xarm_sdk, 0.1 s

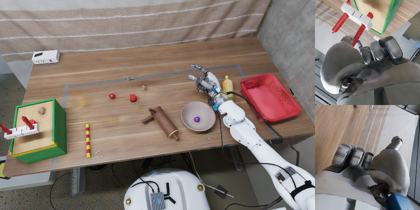R 651 -177 164, 42 91 6, -86 37 35, 95, tips -63 -111 233, -62 -224 231, -20 -142 134, 1 -143 131, 21 -149 124. L 453 568 264, 48 -72 -50, 81 58 -7, 11, tips -60 155 216, -61 175 217, -32 149 122, -11 150 120, 9 157 113. Camera 68 86 850, 53 -10 -84, -18 -98 0
right.set_servo_cartesian([650.8, -176.8, 164.3, 79.6, 69.2, 145.4])
right.set_gripper_position(850)
right.move_thumb(-62.8, -110.9, 232.8)
right.move_index(-61.6, -224.5, 231.1)
right.move_middle(-20.0, -142.5, 134.4)
right.move_ring(1.1, -142.9, 131.0)
right.move_little(20.7, -148.9, 123.7)
left.set_servo_cartesian([452.8, 567.6, 264.4, -172.1, 60.0, 132.7])
left.set_gripper_position(98)
left.move_thumb(-60.2, 155.2, 215.8)
left.move_index(-61.2, 174.5, 216.7)
left.move_middle(-31.7, 149.0, 122.4)
left.move_ring(-10.6, 150.4, 119.7)
left.move_little(9.1, 156.5, 112.6)

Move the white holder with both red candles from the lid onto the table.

left.set_servo_cartesian([453.6, 566.9, 284.1, -173.3, 60.4, 131.6])
left.set_gripper_position(0)
left.move_thumb(-60.3, 154.8, 215.9)
left.move_index(-61.0, 174.0, 216.5)
